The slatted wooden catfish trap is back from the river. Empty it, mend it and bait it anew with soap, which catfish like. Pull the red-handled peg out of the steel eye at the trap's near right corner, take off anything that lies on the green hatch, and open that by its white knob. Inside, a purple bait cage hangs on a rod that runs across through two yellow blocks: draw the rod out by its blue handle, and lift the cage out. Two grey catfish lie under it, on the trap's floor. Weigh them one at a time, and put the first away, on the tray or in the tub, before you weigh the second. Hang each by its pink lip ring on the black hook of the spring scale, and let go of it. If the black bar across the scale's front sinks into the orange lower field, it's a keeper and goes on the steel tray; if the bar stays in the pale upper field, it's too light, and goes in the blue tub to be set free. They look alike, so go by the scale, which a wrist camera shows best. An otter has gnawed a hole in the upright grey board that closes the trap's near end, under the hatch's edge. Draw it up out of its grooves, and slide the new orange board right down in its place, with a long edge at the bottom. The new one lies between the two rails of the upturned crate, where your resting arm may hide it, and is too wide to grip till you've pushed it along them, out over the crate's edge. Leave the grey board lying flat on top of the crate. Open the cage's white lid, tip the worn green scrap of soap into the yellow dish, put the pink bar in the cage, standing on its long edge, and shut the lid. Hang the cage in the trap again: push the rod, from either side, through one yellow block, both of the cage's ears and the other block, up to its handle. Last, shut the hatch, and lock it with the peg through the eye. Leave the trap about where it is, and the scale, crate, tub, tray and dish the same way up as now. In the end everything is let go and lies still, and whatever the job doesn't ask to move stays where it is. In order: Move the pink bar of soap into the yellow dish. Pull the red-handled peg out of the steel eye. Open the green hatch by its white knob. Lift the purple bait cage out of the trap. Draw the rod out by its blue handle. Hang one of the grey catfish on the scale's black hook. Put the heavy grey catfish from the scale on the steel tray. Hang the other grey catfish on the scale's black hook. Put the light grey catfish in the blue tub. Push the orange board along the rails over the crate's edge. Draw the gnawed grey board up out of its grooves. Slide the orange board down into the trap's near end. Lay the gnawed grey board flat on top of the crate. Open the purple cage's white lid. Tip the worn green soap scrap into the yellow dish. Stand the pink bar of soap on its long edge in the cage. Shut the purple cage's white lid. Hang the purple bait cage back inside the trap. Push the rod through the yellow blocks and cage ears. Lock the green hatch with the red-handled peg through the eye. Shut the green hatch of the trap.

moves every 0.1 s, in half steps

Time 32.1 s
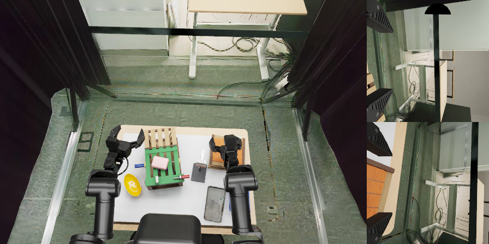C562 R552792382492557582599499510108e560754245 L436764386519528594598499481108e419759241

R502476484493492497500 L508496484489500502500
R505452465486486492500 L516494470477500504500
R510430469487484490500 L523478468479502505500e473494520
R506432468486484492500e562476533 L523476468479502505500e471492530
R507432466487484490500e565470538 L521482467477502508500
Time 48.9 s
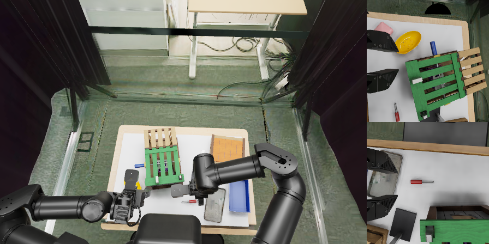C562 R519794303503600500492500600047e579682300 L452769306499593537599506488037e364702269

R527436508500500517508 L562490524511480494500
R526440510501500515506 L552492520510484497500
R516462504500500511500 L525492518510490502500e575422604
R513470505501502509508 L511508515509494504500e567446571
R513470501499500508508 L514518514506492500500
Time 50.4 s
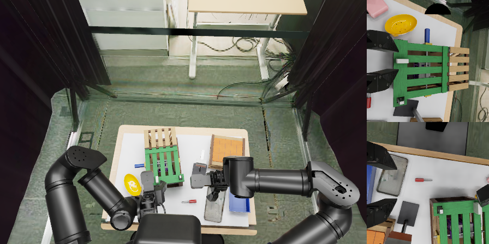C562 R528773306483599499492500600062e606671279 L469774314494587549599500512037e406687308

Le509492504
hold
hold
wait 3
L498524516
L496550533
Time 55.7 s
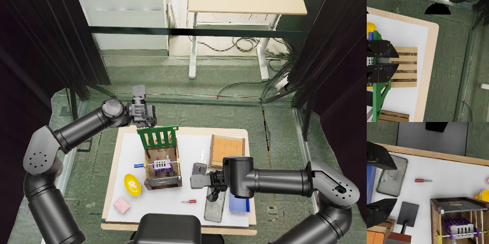C562 R528773306483598499492500600062e606671279 L461743375498598521599500511012e398670304

L501504503498498499525
L500502500500500500519
L499500502500500500507
hold
hold
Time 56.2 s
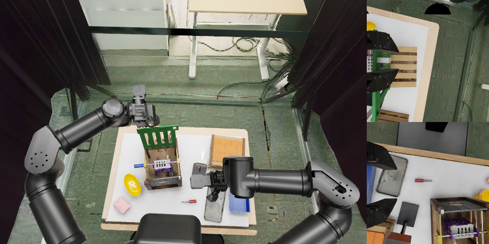C562 R528773306483598499492500600062e606671279 L462744376498598521599500512036e398672304

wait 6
L496470499508502501500
L493440497516504502500
L495432502517504500500
L479460481512518496500
L458484460510532495500
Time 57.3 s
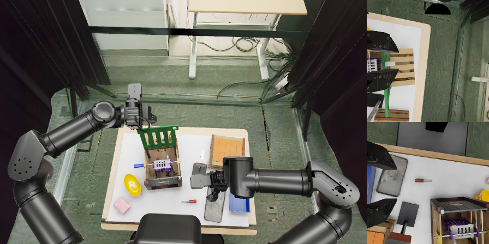C562 R528773306483598499492500600062e606671279 L458734373501595531600498501036e390669299

L467496470505520498500
L474494468503522497500
L463494456506534496500
L449502454508534495505e437528448
L458510454507536494505e444532450
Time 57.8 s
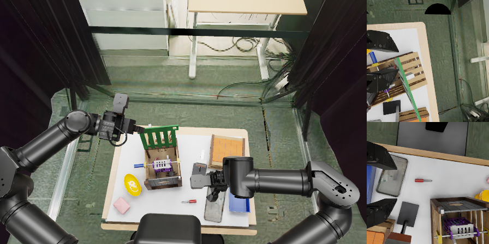C562 R528773306483598499492500600062e605671279 L448734363513593534596496474038e376672288

L462526453505538493500
L463532458507536494500
R473492509 L471536465506530496500
R445484520 L479534471503526497500
R433480528 L483534472503526497500
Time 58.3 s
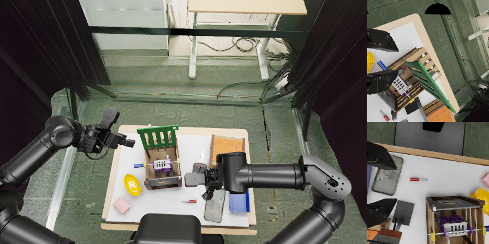C562 R522771307483598498492500600062e601670284 L440742355526591532585494448040e367679278

R433480528 L480536473504524495500
R433482528499498502500 L481538471504524495500
R433482528e448506540 L481538471503526497500
R435484529e447508537 L483538472503526497500
R433484530 L483538472504526495500
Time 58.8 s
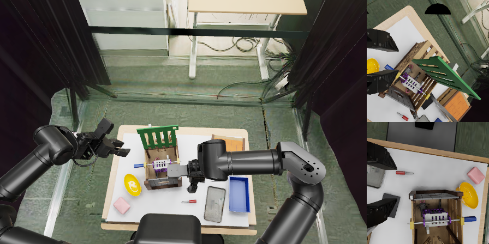C562 R506767314482598498491501600062e587669295 L434751349536589529571494430040e362683269

R436484531501498503500 L484540470503524497500
R439488536 L487542472503524497500
R441492541 L491542473503526497500
R443494542 L489544472501524496500
R445496547 L498544478501524496500
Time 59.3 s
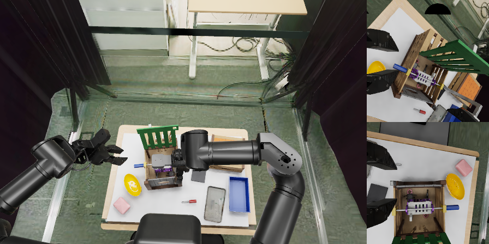C562 R489764324481598498490500600062e571668302 L431762343546586523551496414040e359687260

R446498552 L503546482501524496500
R448500551e449514517 L505546482501524496500
R453510550499498502500e452522514 L512550485503526497500
R451516550 L521554489504530495500
R463516539 L519546490501524496500
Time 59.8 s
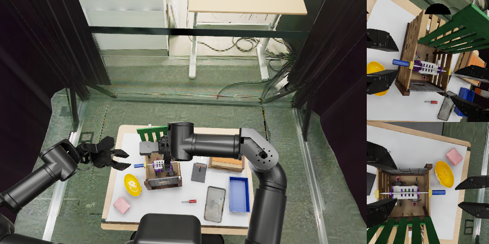C562 R476765337480598498489500599062e558672306 L434773340553583514528498404040e360690263

R476538529 L518548492501522498500
R482554525 L524550494503526497500
R490554515 L520546493503524497500
R495546509e492544503 L504526495501510498500e507518509
R499540508500498500500e499542502 L499508497e501512498
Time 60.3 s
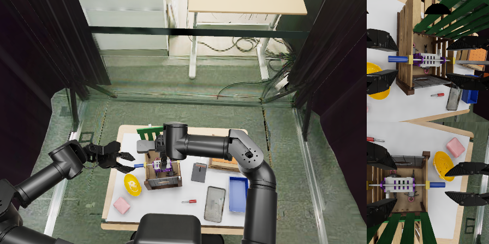C562 R473776342481598498488499599062e552679307 L439782339557582507512500401040e362694269

R498538499
R499528502
R501524503
R501520503
R501518503
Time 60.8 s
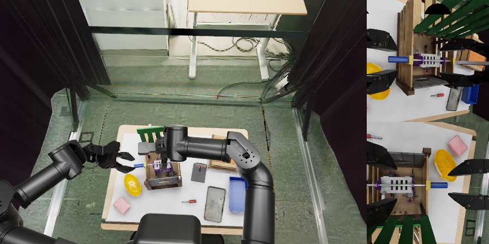C562 R472782343480598497488500599062e552684307 L438782339557582507513500401040e362695268

R501518503
R501516503e504524500
R501516503e505526498
R497510497
hold
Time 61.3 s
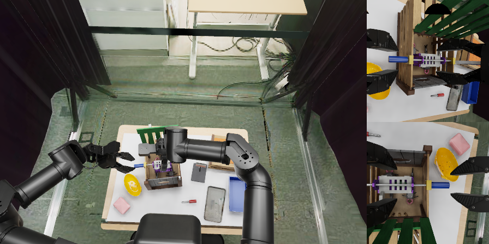C562 R472785343480598497488500599062e551688307 L438782339557582507512500401040e362695268

hold
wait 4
R502520501500502496500 L507512503500502500500
R502542501501502487500 L515522506
R501554496502502484500 L517526507500502500500
R501554496501502486500 L515528506
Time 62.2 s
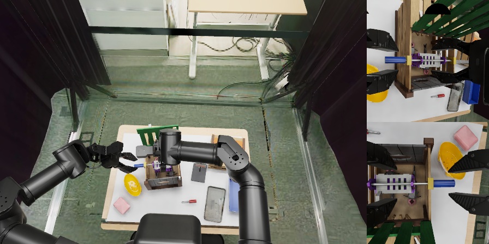C562 R472791343487599499489500599062e545690307 L441785340557582506511500401040e364696271

R503546499499500491500 L513526505
R503538499500500494500e486536492 L514524503500502500500
R503532499e497538492 L512522502
R495532490 L512520502
R498518495497500501460 L506512502500500500461
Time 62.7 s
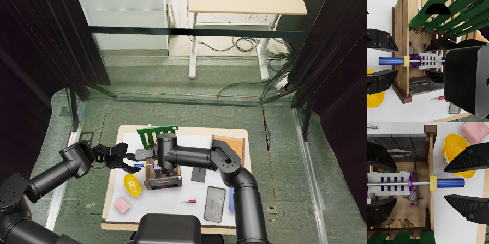C562 R473801343492600499490500600058e541698305 L444790341557582506510500400035e366698274

R498506499499500502460 L502504501500500500461
R500500500500500500460 L500502500500500500471
R500500500500500500460 L499502502500500500485
R500500500500500500460 L499502502500500500485
R500500500500500500460 L499502502500500500485
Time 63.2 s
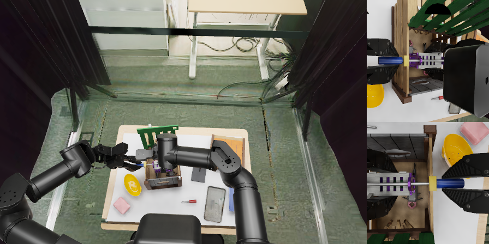C562 R473801343491600499490500600045e541698305 L445791341557582505510500400017e366698274

hold
R500498500
L485502501
L468502498
L450502496
Re505514498 L442504495
Re506516496 L434504494
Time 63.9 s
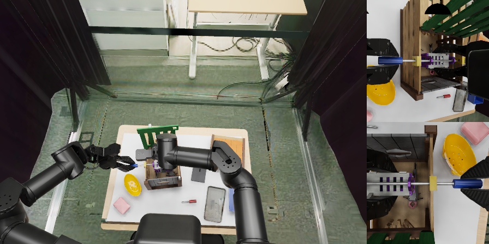C562 R473801343492600499490500599045e541699305 L435791340558582505509500400017e364698271

L428504493
L448502495
L448502495
L436502494
L446504494
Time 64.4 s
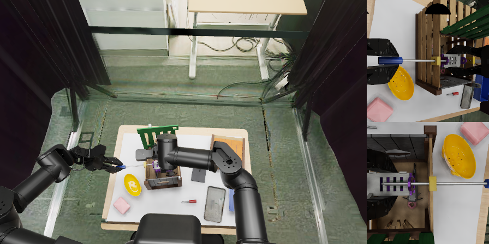C562 R473801343491600499490500600045e541700305 L421791339558582505509500400017e362697266

L448502495
L436502493
Re505512498 L446502494
Re506514496 L448504495
R499502497 L436502494
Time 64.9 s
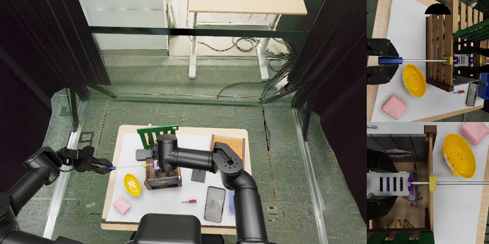C562 R473801343491600499490500600045e542702304 L407791337558582505509500400017e361697264

L446502494
L446502494
L436502493
L448504495
R500468500 L478502502
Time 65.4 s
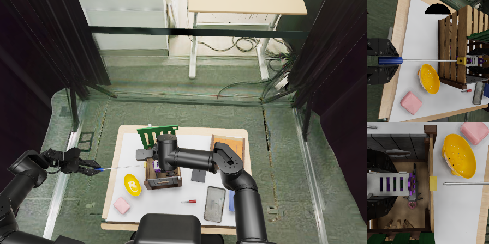C562 R473801343492600498490501600045e542701305 L393791336557582506510500400017e361697263

R500440500 L496498505
R496430505e514474508 L496496505e500508496
R497430503e512476507 L496496505e500508496
R496432499 L497496507
R497436503 L496498505
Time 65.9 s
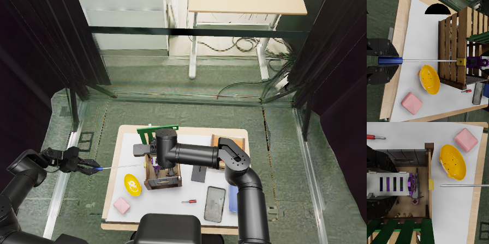C562 R473784343491600498490501600045e545695306 L392791337557582505510500400017e361699263

R499460504
R499468502 L499498504
R501468498 L499498504
R497466501 L499496504
R499472502 L500496504
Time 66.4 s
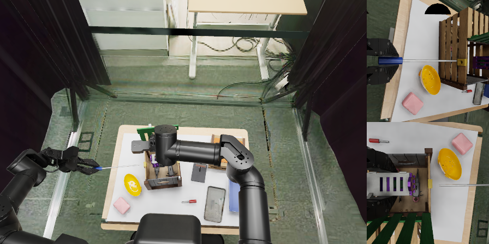C562 R473776343491600499490500600045e546690307 L392791337557582505510500400017e361699264

R500478500 L500496504
R500482500 L500496504
R500484500 L500496504
R500484500 L500496504
R500482500 L503496503
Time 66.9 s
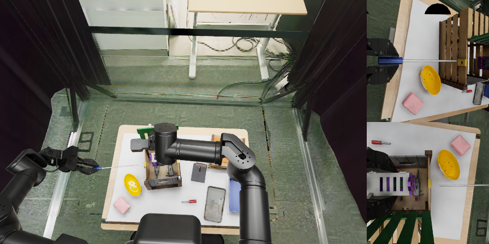C562 R473772343491600499490500600045e546687307 L391791337557582505510499400017e361699264

R498486499 L503498503
R498492499 L503498503
L501496503
L501496503
L500498504
L500498504
L501496503
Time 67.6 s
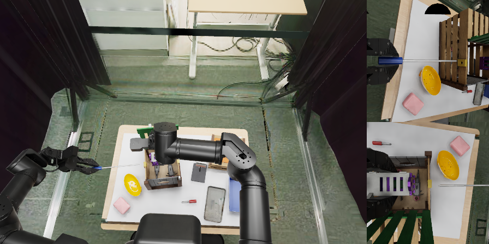C562 R473771343491600499490500600045e546686307 L391791337557582505510500400017e361699264

L504496501
L504498501
hold
L501498503
L501498503
L501498503
L501498503
L501498503
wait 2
R503496471500494500490 L503502508500488500490
R505492442500490500490 L508506512499478502490
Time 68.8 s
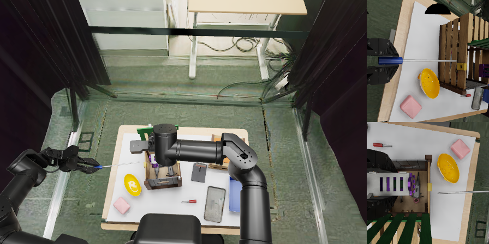C562 R473770341491600499489500599045e547686307 L392791338557582508514500401017e361699263

R504490429500490500490 L512508507499478502490
R504494450500494500490 L513504505500486500490
R502498449499492502490 L511506504500486500490
R509500439500492500490 L510508508500480500490
R507500426500490500490e515502499 L512510507498478499490
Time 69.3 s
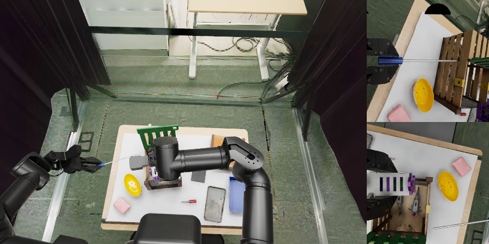C562 R475769325492600498481500598045e551689307 L394792342554582519532501405017e359696259

R502500449499492502490e511492500 L510508502498486499490
R508500458500492500490 L511510500497486501490
R513506445502492501490 L510514506497478501490
R512510425500490500490 L517514507498478499490
R508508447497492501490e506500500 L512510502498486499490
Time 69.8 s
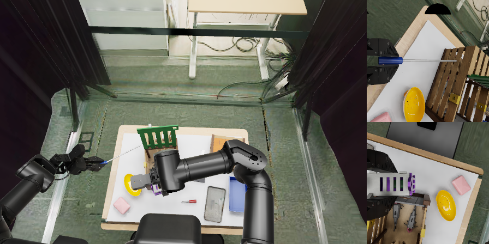C562 R477770308492600497473501596045e553691307 L396795345549583528550500413017e358695257

R508512456500492500490 L516514504497484501490
R514522447502490501490 L519518512499476502490
R513528432498488499490 L527520508500478500490
R509544450498490499490e503504499 L529524509498476499490
R507562464498488499490 L532530512497474501490
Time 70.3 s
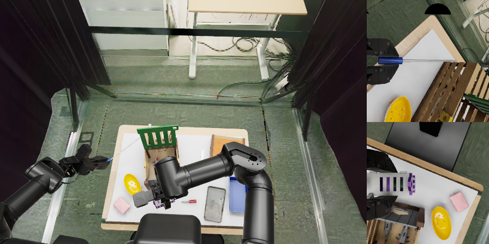C562 R478777296491600497464500593045e554693306 L401799349540583539568501427017e359696257

R510562474501490498490 L534526511497478501490
R510566480501490498490 L535526509498480499490
R504572484498490499490e493496502 L534528513498480499490
R508578486499490497490e489496502 L534530511498480499490
R509554499501494496490 L524520505497486501490
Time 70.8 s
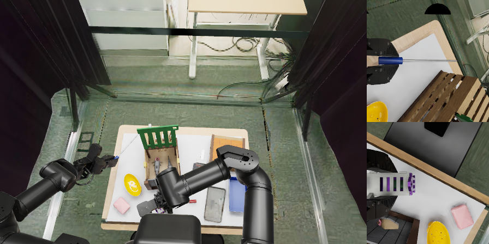C562 R479793292492600496456500590045e553694306 L408806354532583545582500442017e361700262

R507554498 L523530502497490501490
R501562498500498500490 L521538506500490500490
R507564492 L523540502498492499490
R507552492498498499490 L511536500497494501490
R503536497 L510524502500496500490
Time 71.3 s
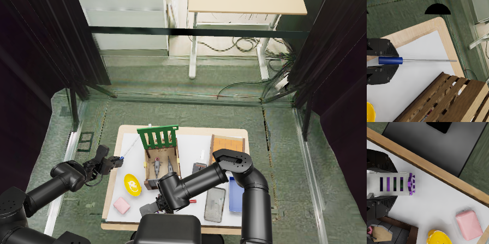C562 R479805292492600496454500589045e552699305 L413813356528583547586500449017e364704266

R503528497 L505524498
R501524496e503528493 L503526497
R503522497e505530491 L501524496
R501520496 L501520496e505516498
R500516500 L501518496e503516497
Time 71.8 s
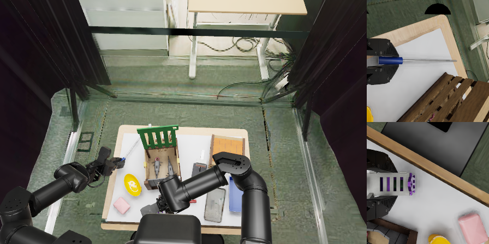C562 R479810292492600496454500589045e552704304 L414818356528583548586500449017e365707268

R503516499 L501516496
R501516496 L503516499
R501516498 L503514499
R501510498500500500519e505518493 L501508498500500500525
R503506499500500500519e505516493 L499504497500500500525
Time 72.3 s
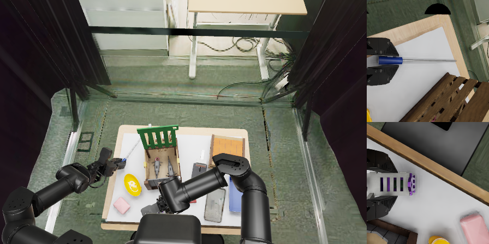C562 R479813292492600496454500589051e552706303 L414821356528583548586500450026e366709268

R501502496498500499516 L501502498500500500521
R501502498500500500507 L499502497499500502508
L499502497
L501502496
L503502497
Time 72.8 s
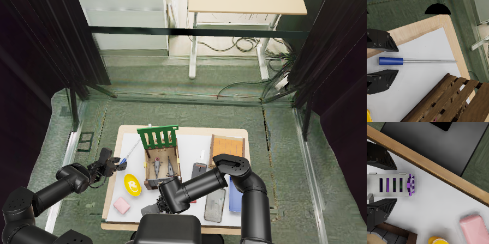C562 R479813291492600496454500589062e552706303 L414821356527584548587501450040e366709268

hold
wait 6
R500452500 L489462479498504499500
R500404500 L480424458497506501500
R488388519502492501500 L487416467498516506500
R488398530504484500500 L513426477497530507500
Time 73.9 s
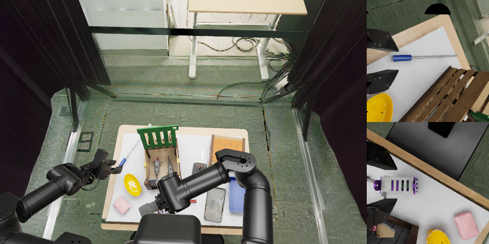C562 R480799291493600495452501588062e553699305 L411811348528586543583501444040e361701262

R486414548507472498488 L521432485495534509496
R484428558507462498488 L518434486494534510500
R493444574510462495482 L520434486494536510494
R496452578511464494487e499428497 L518434486494536510500
R496466578509464493491e501454496 L518436488494534510495
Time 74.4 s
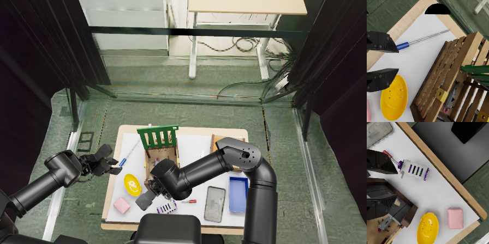C562 R476781306497600499425498566043e552674307 L416795341531592524557502418034e360695261

R495478573507464494500 L518438488495532509500
R501490552506478496500 L513460494498520506500
R501496554505480498500 L512462492498520506500
R500502562503472497500e506514502 L514456482495528509500
R503502559506480496500e507524503 L514460491498522506500
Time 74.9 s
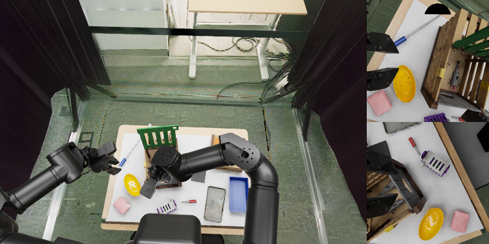C562 R475779322500600504411498545041e552671307 L420784337528595513536502407032e360693263

R499506551503480497500 L514462491496520505495
R491504550503474499500 L510460487495522509495
R499504558503478497500 L514462491497522507500
R501506530501488496500e501528503 L508478495499512504500
R501504526503492497500e506532502 L503492499
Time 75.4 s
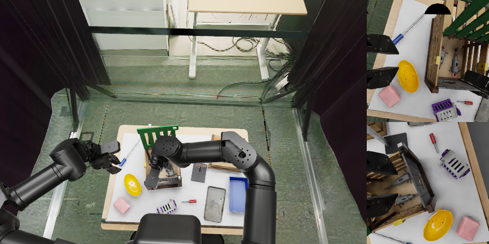C562 R475780333502600507404500528041e551676307 L422776335525597506522500402028e361692265

R494504521500490500500
R496500526500490500500
R496500522502490501500
R498500516503492499500e502524501
R499502514501494498500e502528501
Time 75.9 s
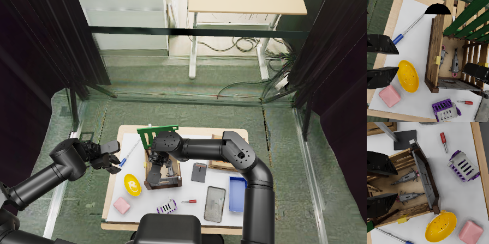C562 R474780338502600508402500520041e550680308 L422776335525597506522500402028e361692266

R496502511497494501500
R499500514500494500500
R497500514503494499500
R497500507e500516500
Re503516499
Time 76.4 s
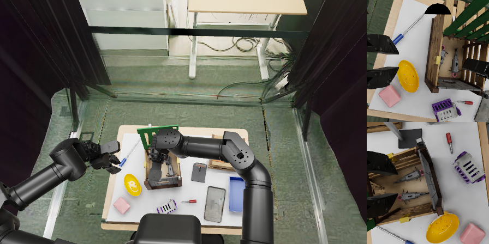C562 R474781341502600509401500515041e549683308 L422776334525597506522500402028e361692266

R497500497
hold
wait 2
R505516504502486494500
R510534506507474488500
R515546506508470486500
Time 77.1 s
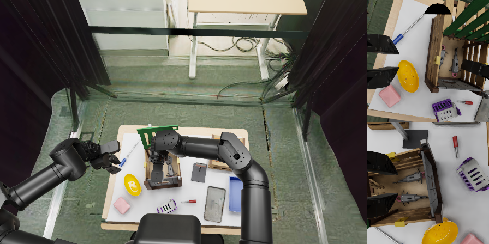C562 R475784342505599513400505503041e547685307 L422776334525597506522500402028e361692266

R515548506506468485500e474536496
R516556508506472485500e476548495
R506560500504478489500
R501538496502486494500
R505532498501492496500
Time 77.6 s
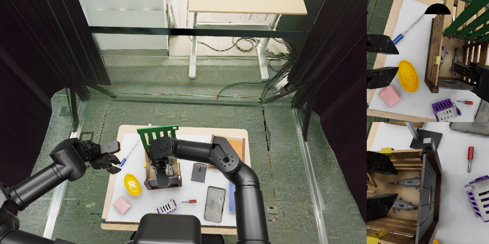C562 R478796344511597519402515484041e541693306 L422776334525597506522500402028e361692266

R506534502501494496500e497538492
R503536497e497544490
R497530492
R501520498500498500500
R501516498
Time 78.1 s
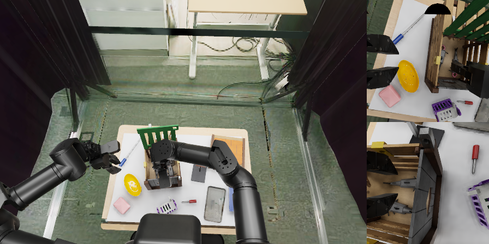C562 R479803344512597520403516481041e540699305 L422776334525597506522500402028e361692266

R501516498e498526493
R503518499499496497500e499530491
R498518495
R499512497
R496506499
